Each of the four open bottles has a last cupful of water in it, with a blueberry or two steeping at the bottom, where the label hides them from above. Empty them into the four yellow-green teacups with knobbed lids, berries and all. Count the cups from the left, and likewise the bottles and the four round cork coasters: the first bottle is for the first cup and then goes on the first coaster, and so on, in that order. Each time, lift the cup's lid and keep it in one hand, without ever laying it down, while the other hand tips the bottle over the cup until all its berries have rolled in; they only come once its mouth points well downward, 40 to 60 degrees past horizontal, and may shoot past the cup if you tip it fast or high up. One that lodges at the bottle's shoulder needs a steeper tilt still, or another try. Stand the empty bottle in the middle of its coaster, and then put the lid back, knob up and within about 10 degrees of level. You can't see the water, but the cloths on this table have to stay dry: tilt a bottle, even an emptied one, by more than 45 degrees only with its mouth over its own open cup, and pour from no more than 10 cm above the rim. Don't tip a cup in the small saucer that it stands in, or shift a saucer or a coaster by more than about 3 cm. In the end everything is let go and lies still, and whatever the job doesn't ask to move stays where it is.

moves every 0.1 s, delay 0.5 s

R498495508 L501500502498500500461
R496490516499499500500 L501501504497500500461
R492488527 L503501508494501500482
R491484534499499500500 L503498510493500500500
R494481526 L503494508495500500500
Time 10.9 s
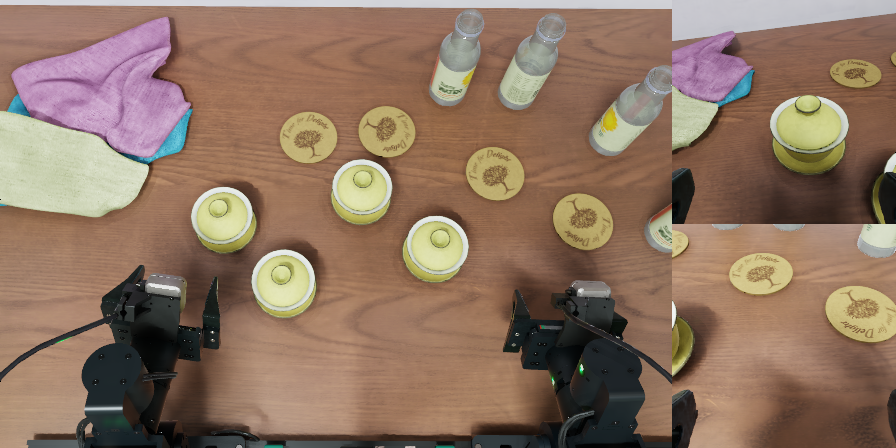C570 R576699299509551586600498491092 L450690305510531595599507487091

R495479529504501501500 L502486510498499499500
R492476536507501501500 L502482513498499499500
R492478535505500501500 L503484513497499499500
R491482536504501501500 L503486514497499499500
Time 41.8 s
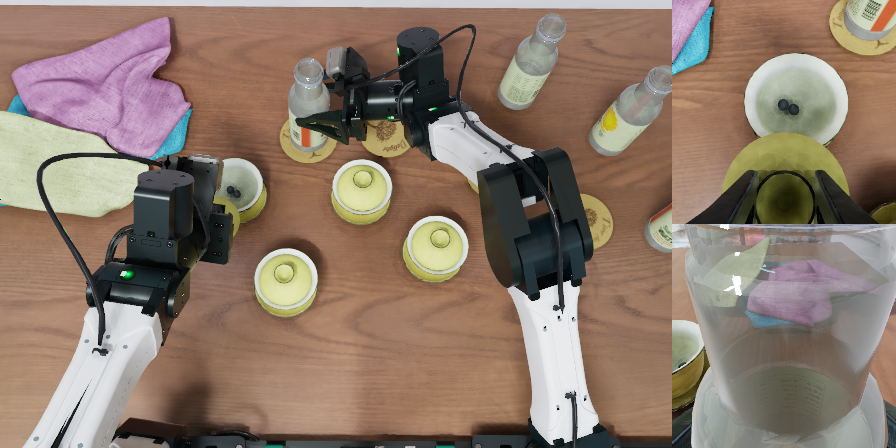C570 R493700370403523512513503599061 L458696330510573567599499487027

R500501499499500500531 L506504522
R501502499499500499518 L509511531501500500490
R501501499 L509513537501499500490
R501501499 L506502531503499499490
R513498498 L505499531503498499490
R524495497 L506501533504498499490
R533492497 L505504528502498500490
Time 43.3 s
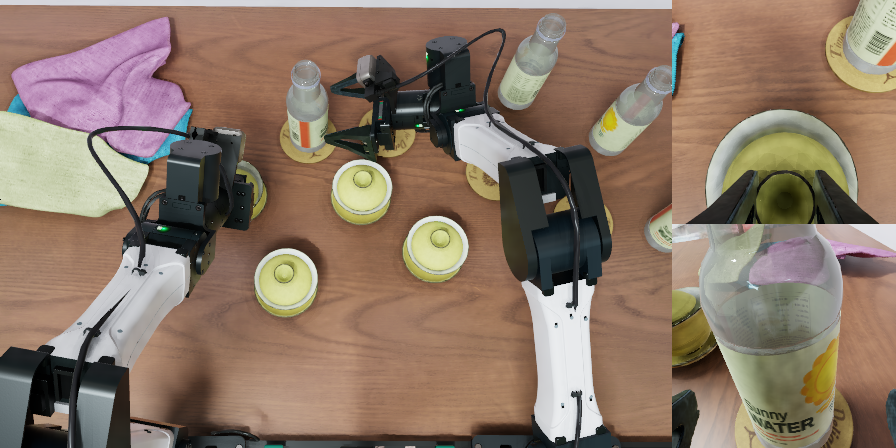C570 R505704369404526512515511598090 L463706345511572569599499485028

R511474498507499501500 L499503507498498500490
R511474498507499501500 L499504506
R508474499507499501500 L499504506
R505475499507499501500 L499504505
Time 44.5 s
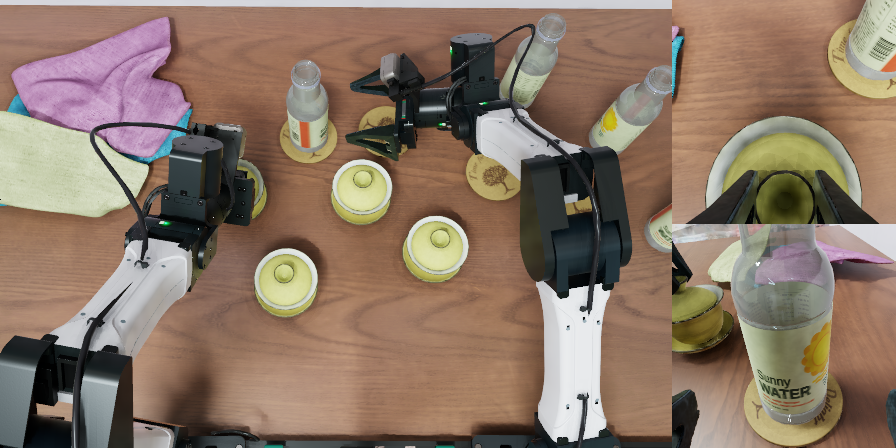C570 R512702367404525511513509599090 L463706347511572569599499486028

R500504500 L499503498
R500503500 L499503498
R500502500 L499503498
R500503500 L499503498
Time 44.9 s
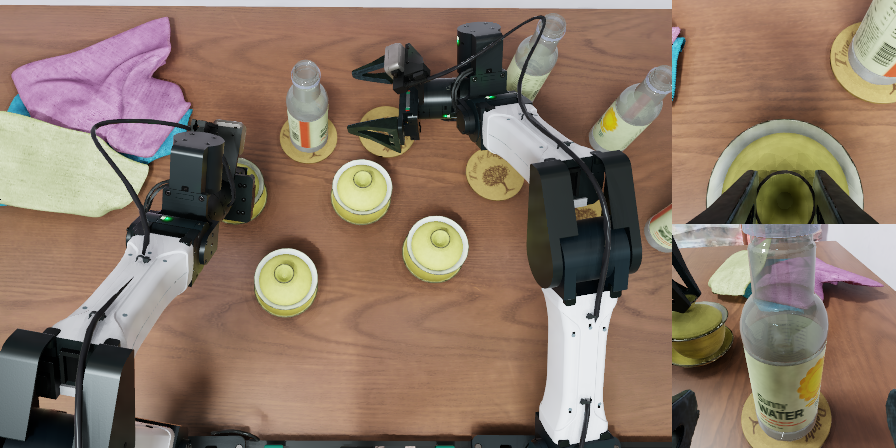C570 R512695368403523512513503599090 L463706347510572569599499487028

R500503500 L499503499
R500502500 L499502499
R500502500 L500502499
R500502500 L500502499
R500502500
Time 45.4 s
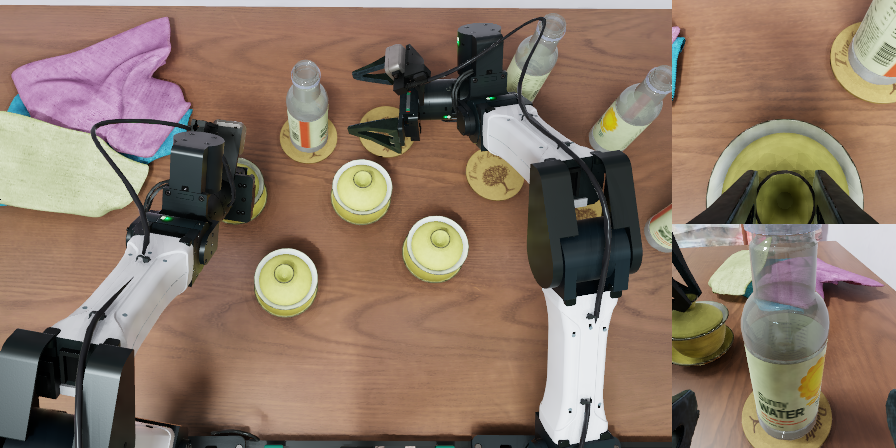C570 R512696368403523512513503599090 L463706347510572569599499487028

R500502500 L500502499
R500502500 L500502499
R500502500 L500502499
R500502500
R500502500 L500502499
R500502500
R510502501499505500500 L500501499499501501526
R521502503499509499500 L500501499499501501526
R535500504497517498500 L500496502502500500516
R542490509499522498500 L501487505505500499500
R529482509500518498500 L501487505505500500500
R529484509498519499500 L501481504506500499500
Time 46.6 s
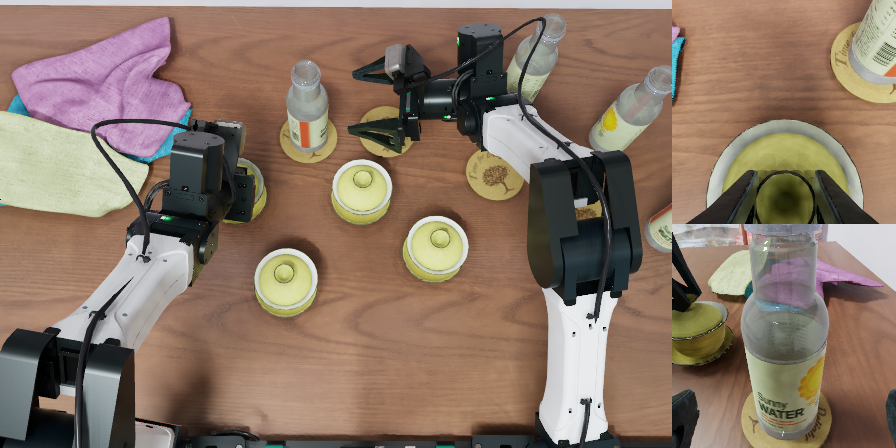C570 R513696368403522513514501599090 L463707346510574567599499487036

R534489508498522499500 L500474505508500499500
R528492507497519499500 L500475504508500499500
R534491509497522500500 L504475497507502499500
R537489509500524500500 L507476489506504499500
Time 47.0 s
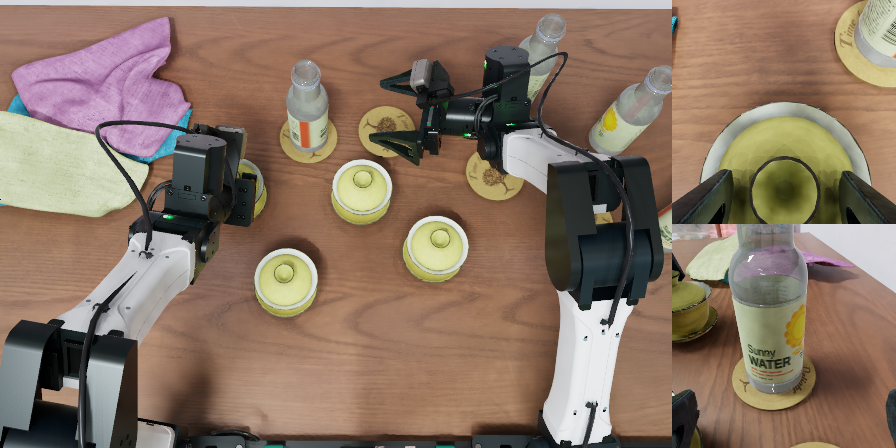C570 R525699368407523530531502595090 L463709346510575565599499487052

R530489508499520500500 L506480490505503499500
R534490509498522501500 L511483482504506500500
R538489508500525501500 L515486473502508500500
R545490507499528501500 L519486464501510500500
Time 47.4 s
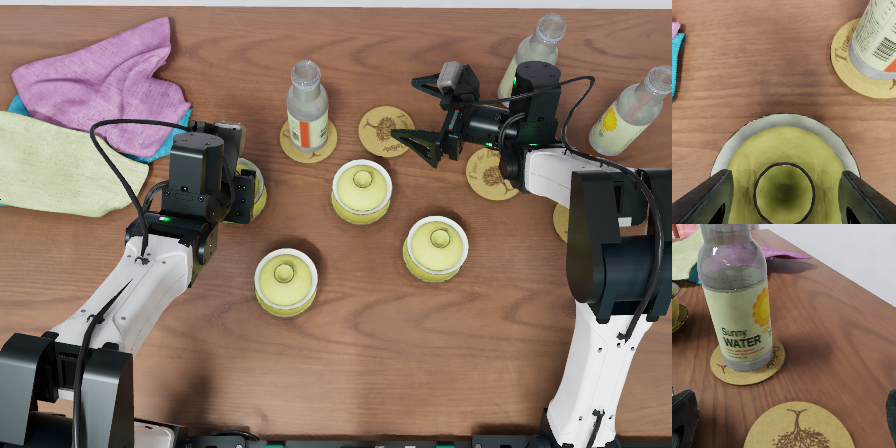C570 R533699368413524544545502589090 L463705347510572569599499487052

R548490508499530501500 L521484463502511499500
R536490509500523501500 L517488473502509499500
R536490509500523501500 L517491472501510499500
R540490508501524501500 L518494467500511500500
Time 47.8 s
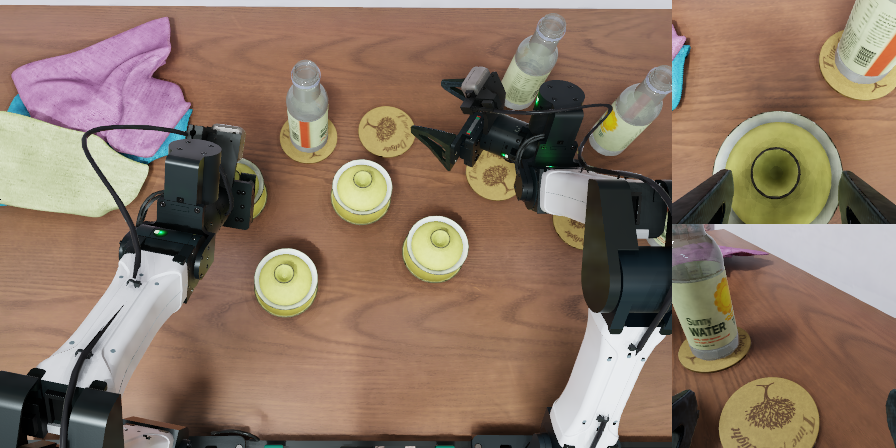C570 R544699369426525562565502576090 L466700339513571570598499482052

R536489507501521501500 L517494471500510499500
R540488509501523501500 L518493471501511499500
R543488509502525501500 L518495467500511499500
R537487508502522501500 L515497471500510499500
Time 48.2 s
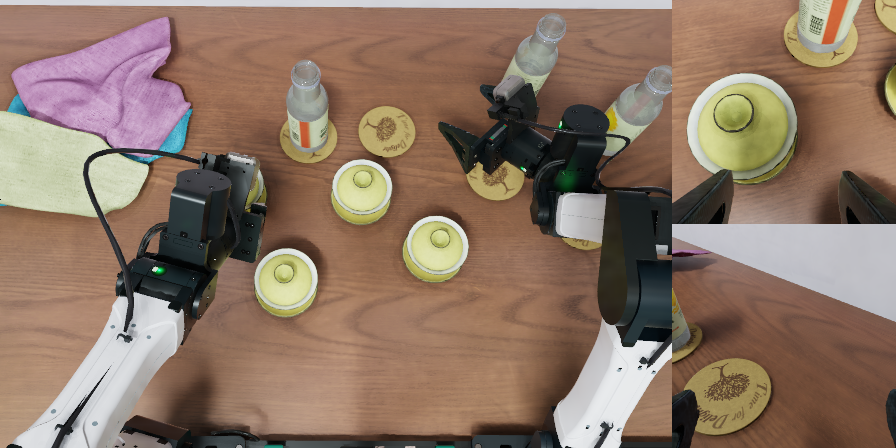C570 R555700370441525577580503561090 L470697330519571568596500473052

R536488508502521501500 L513495477501509499500
R534487508502519501500 L512497479500508499500
R533487508502518501500 L511498479499508500500
R530486507502516501500 L510497483500506499500
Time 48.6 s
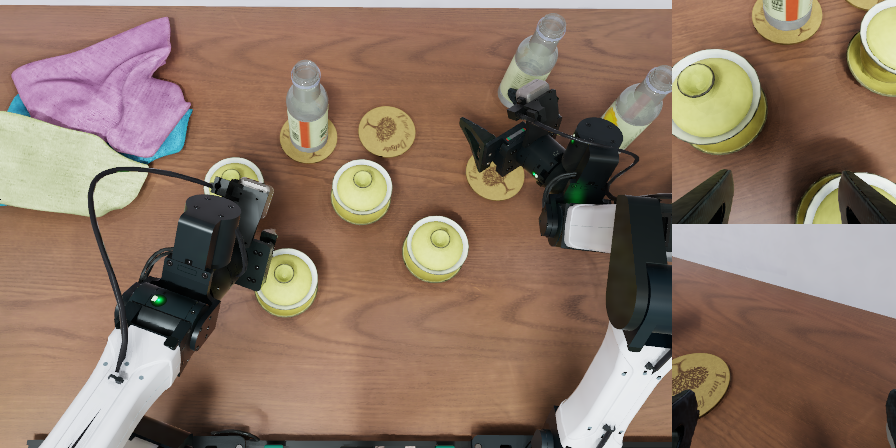C570 R565700371457526587590502544090 L475696320525572565593500464052

R525486506503513500500 L508498487500505499500
R521486505503511500500 L506499489500504499500
R519486505503510500500 L504500490500503499500
R517486505503510501500 L504499491500503499500
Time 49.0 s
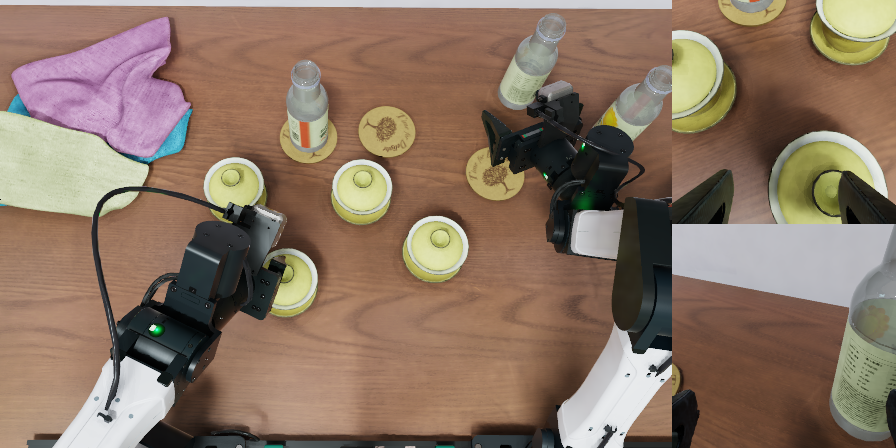C570 R574701373471527592596503530090 L479696314530573562590500457052

R516486505503509501500 L504499491500503499500
R516486505504509501500 L505499491500503500500
R516486505504508500500 L504499492
R513487504503507500500 L503499495
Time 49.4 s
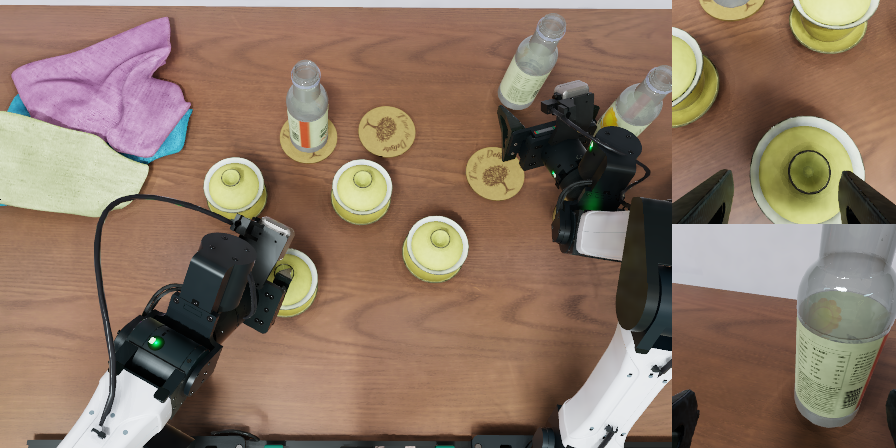C570 R578701374478527594597502522090 L480696311532573561589500454052

R510489503502506500500 L501499497
R508489503502505501500 L501499497
R507488503502505501500 L500499497
R506489503502504501500 L500499497
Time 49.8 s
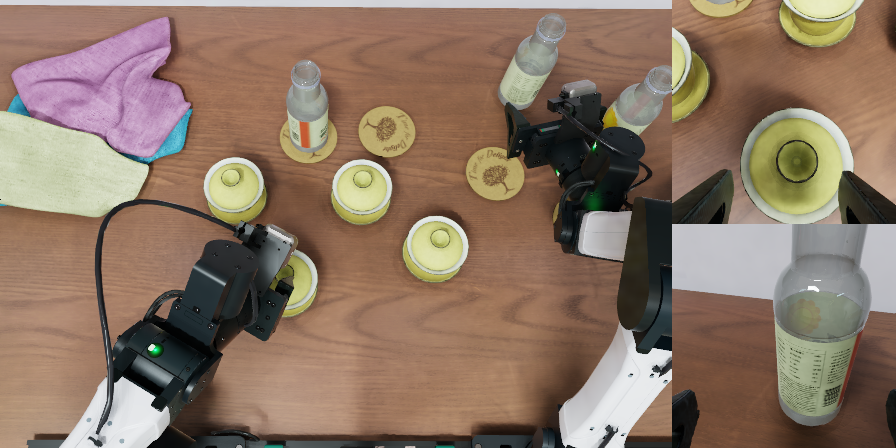C570 R581700375482526595598502518090 L482696309533573559587500451052

R506488503502504501500
R505489503502503500500
R504490503502502500500
R502495502
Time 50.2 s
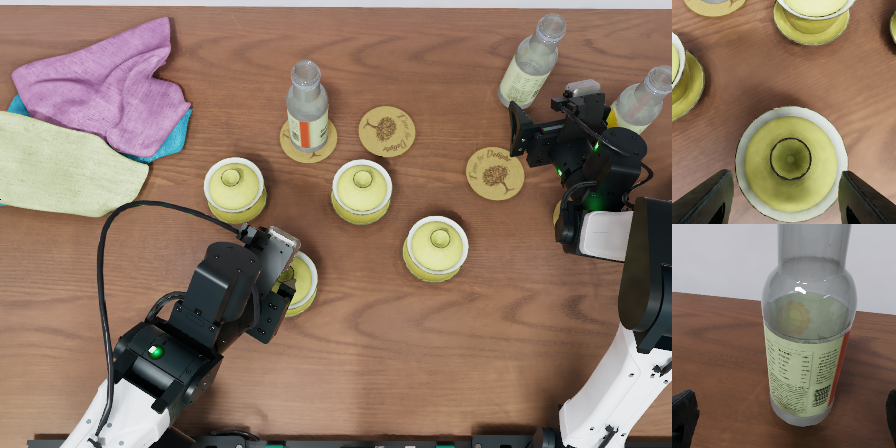C570 R582700375484526595599502516090 L482696309534573559587500450052

R501497502
R501498502
R500498502
R500497502
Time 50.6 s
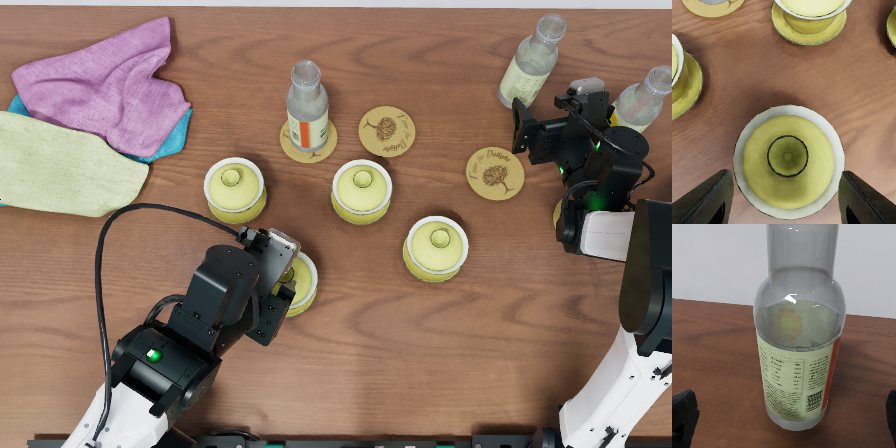C570 R583698375486525596599502514090 L482695308534573559587500450052

R500497502
R500497502
R500498501
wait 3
R498502508 L503503504501500499500
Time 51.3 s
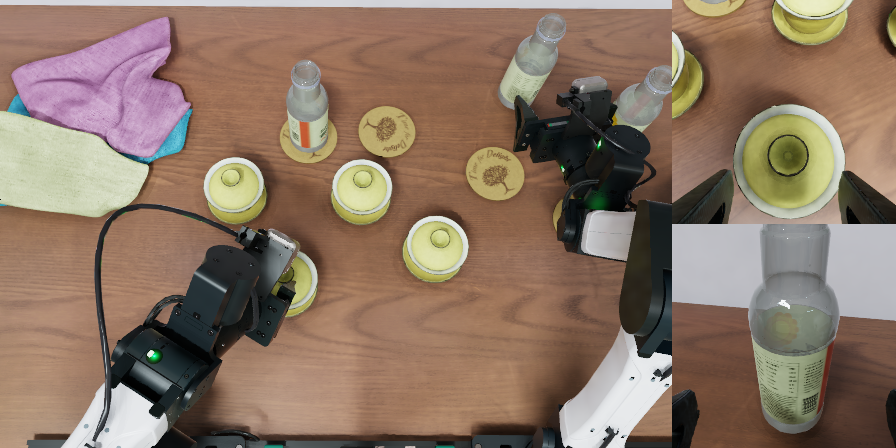C570 R583698376487525596599502513090 L482695308534573559587500451052

R498505517 L505506507502500498500
R496510527 L507510511503500498500
R494524531497500501500 L508514511502500498500
R494532520494501501500 L505512507
R491531518494500501500 L504511505
R491527518496500501500 L504509506
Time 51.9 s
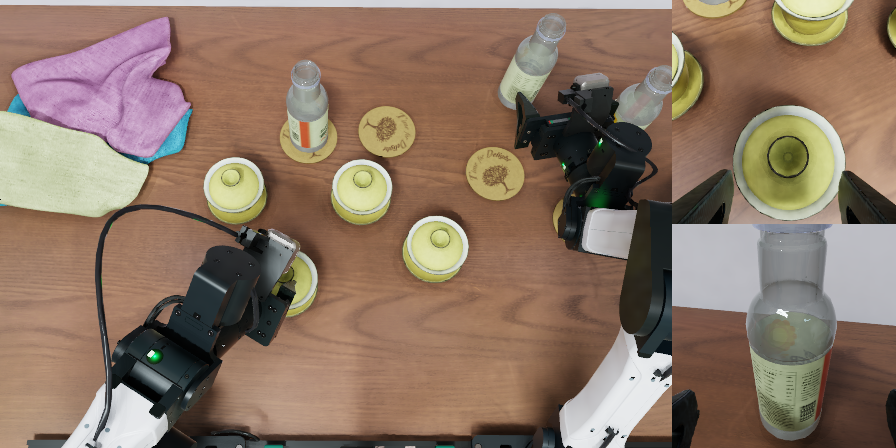C570 R584693380487520597599501513090 L483696310536570562587499451052

R492525520496500501500 L505509506
R492527513495500501500 L503508503
R492526511495500501500 L502507502
R492525510496500501500 L501506502499500501500
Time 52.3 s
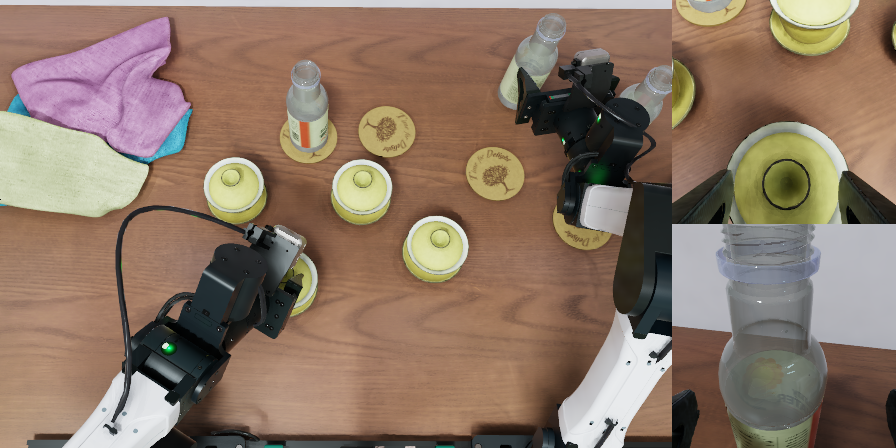C570 R584695388488521597599500512090 L485700312536570562587499451052

R492526510495500501500 L500507501
R491527509495500501500 L500506501498500501500
R492526508495500501500 L501505501
R492526507495499501500 L501505501498500501500
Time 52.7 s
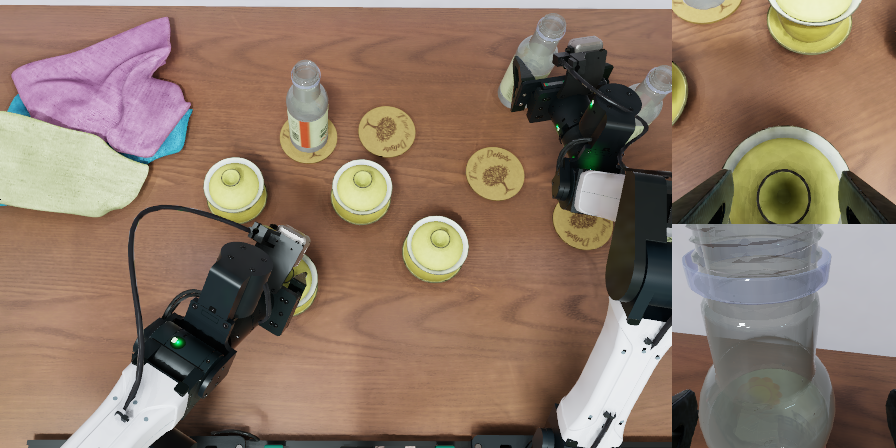C570 R584696393488520597599500512090 L485703313536570562587499451052

R492527507495499501500 L501505501
R492527505495499501500 L501504502
R491527503495499501500 L501502502
R491526501495500501500 L501501502
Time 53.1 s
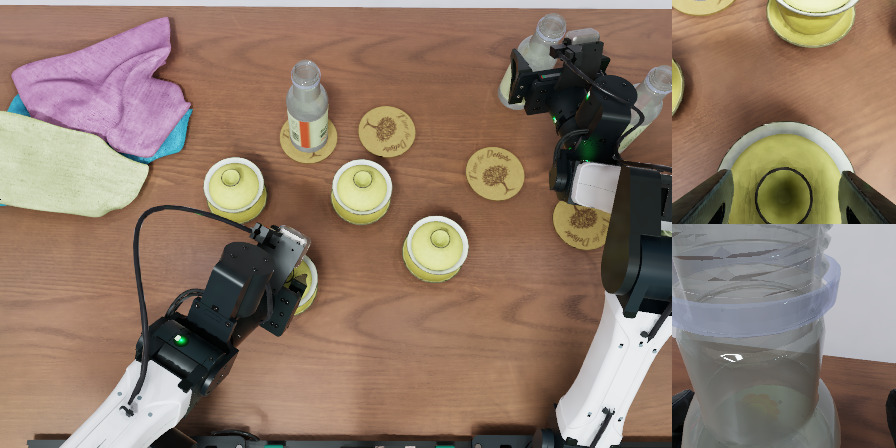C570 R583697396488520597599500512090 L485704313535572560587499451052

R492525500495500501500
R493525500495500501500
R493525500495499501500
R494521499496499501500
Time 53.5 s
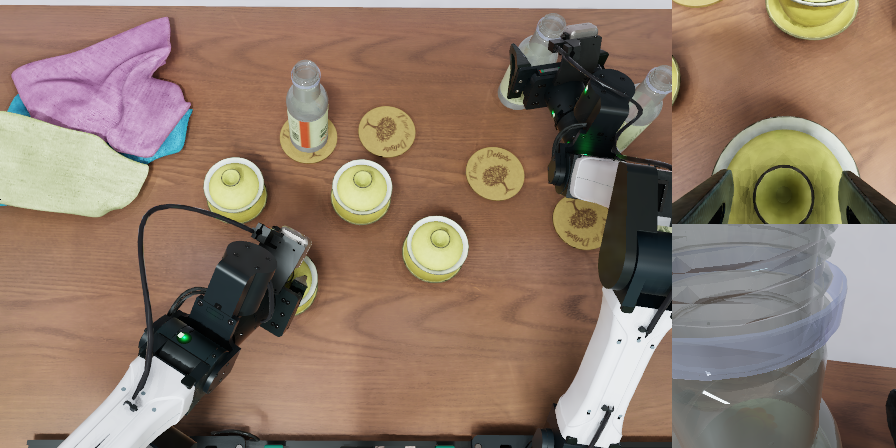C570 R583697398488520597599500512090 L485706313534573559587499451052

R496512499
R498504500
R500501500
hold
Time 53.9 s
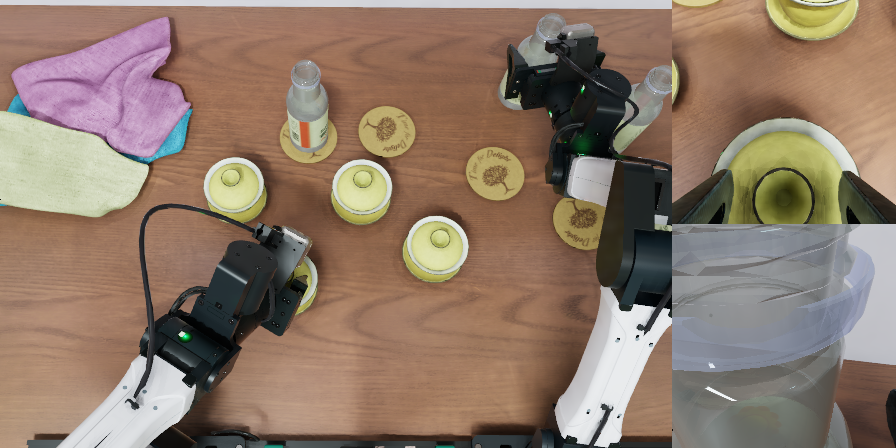C570 R582700398488522597599501512090 L485706313534573559587499451052

hold
hold
R498500499500500500460 L500500500500500500463
R496500499500500500460 L500500500500500500463
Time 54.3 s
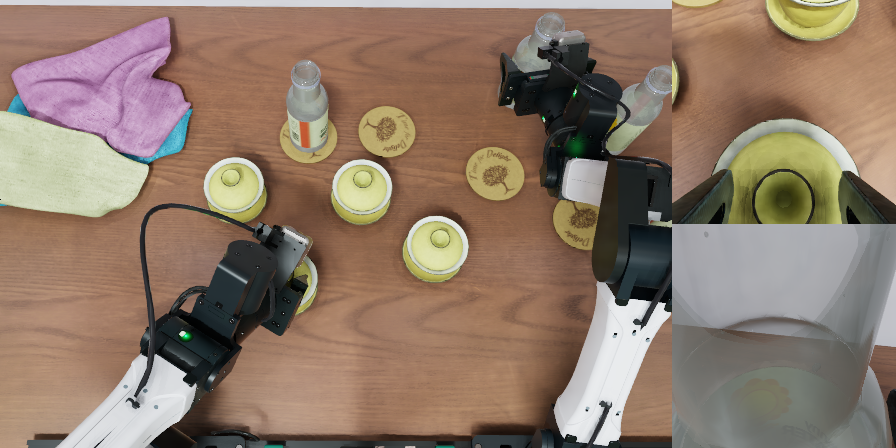C570 R581703398487525596599502513090 L485706313534573559587499451052

R496499499500500500480 L500499500500501500483
R497499499500500500489 L500499500500501500489
R500499499500500500489 L501499499500501500489
R501499499500501500489 L500499500500500500489
R500492499502501500490 L500495500502500500490
R500486499503500500490 L501491501503500499490
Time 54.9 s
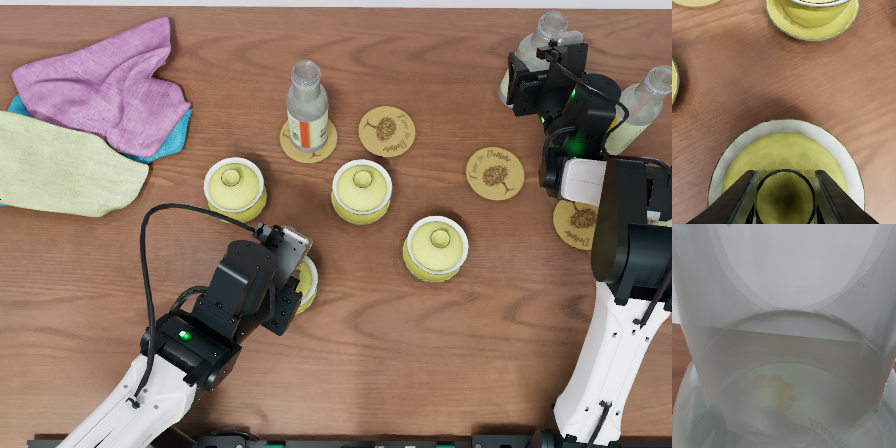C570 R580703398487525596599502513060 L485706313534573559587499451028

R492481490503495501490 L501483502506500497490
R483475480503489501490 L501477502508500496490
R475471470502484502490 L499477502507500496490
R469467465502479503490 L498481501506500497490
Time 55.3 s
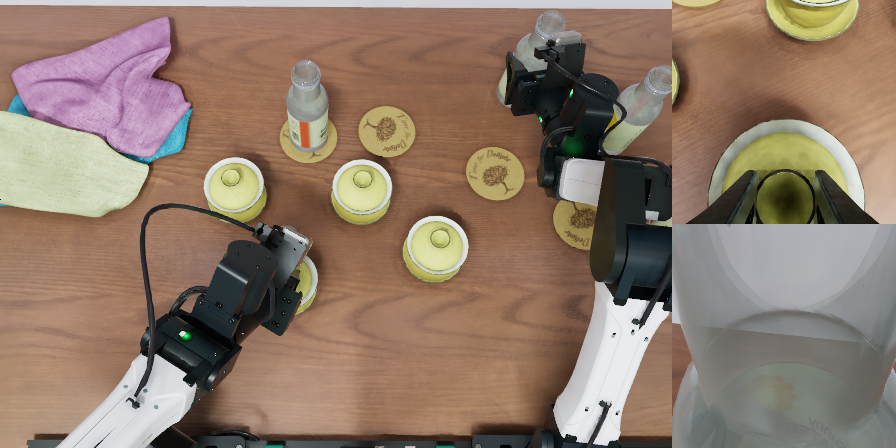C570 R580703398487525596599502513060 L485706313534573559587499451028

R472468469502481503490 L498486501504501498490
R471471467502480503490 L496486502504501498490
R469475464501478503490 L494486502503501498490
R471478465500479502490 L495486501503501498490
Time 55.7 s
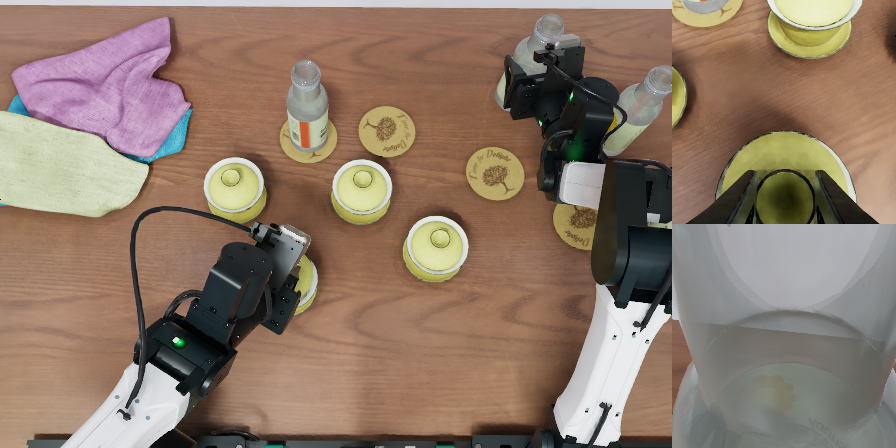C570 R577703394482525595598503518060 L486700314537567564587499451028

R469476463501478502490 L496485501503502498490
R468474461502478502490 L496485501503502498490
R469475462502479502490 L496484502504502499490
R469474461502478501490 L496483503504503499490
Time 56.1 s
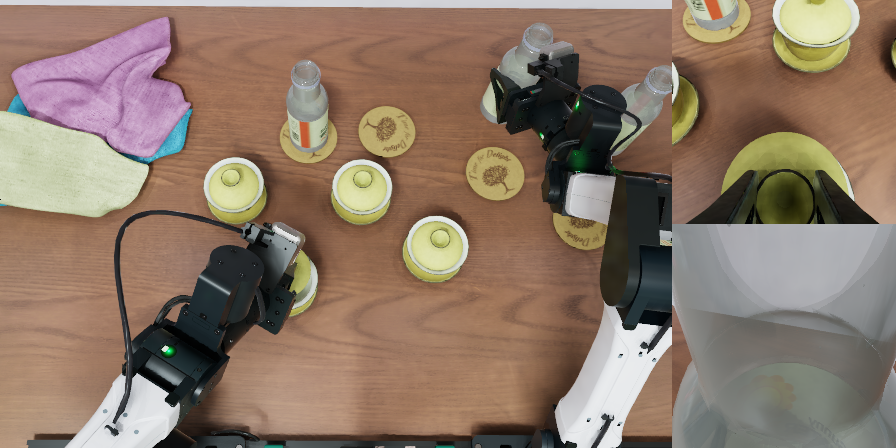C570 R568697383462526589592509537060 L483698314537565566588499452028

R468474459502478501490 L494483503503503499490
R467473459504478501490 L495482503503503499490
R465473458504478502490 L496480504504503498490
R465475457503478502490 L497477505505503498490
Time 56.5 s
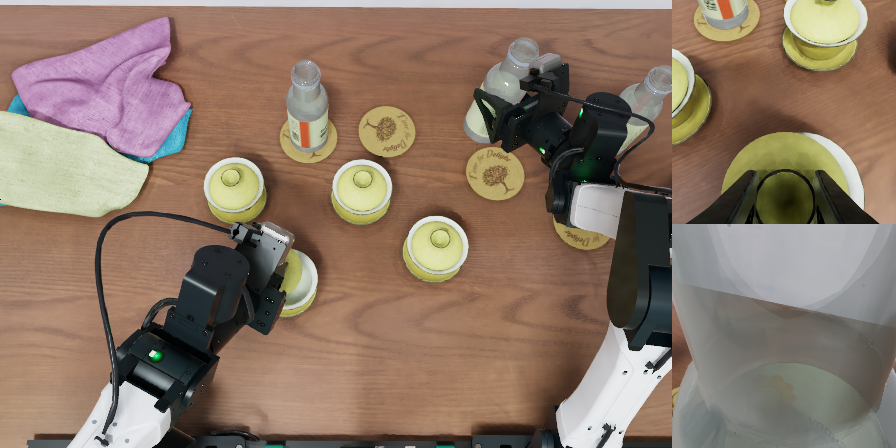C570 R561694375448526581585514551060 L481697313537565567588499452028

R464475455502477502490 L495478505504503498490
R474478466504483501490 L499479505504504498490
R474478466504483501490 L499479505504504498490
R473480462502483502490 L498479504504504499490
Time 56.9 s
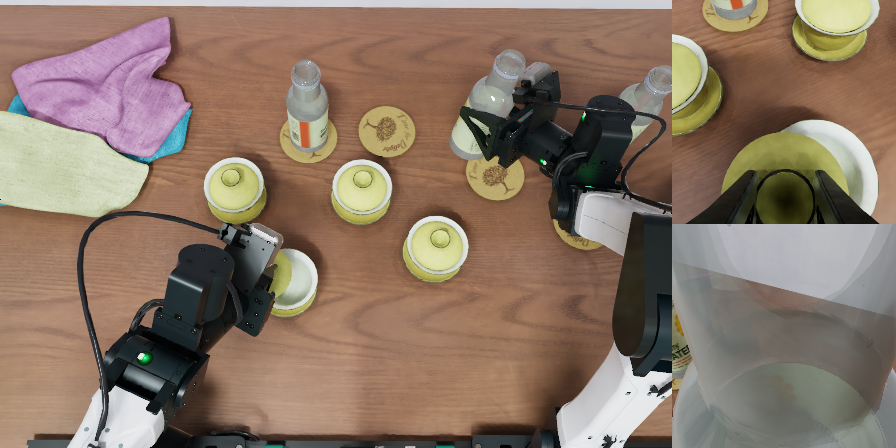C570 R553689365433526570574518564060 L478697313536566565588499453028

R468478457502480502490 L496479504504503499490
R475479464504484502490 L498479505505503499490
R475481464504484502490 L498479505505503499490
R473484460501483503490 L496480505504503499490
